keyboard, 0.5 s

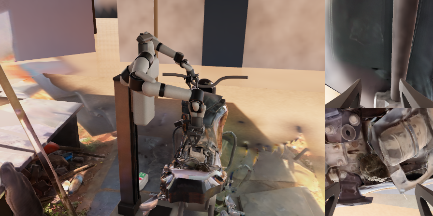R 163 653 1285, -5 99 -16, 29 17 94, 89. L 231 584 2036, 25 97 -1, -93 25 27, 45. Base. Camera 1674, 0 34 94, 100 0 0

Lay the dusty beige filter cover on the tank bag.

L> f1 s70
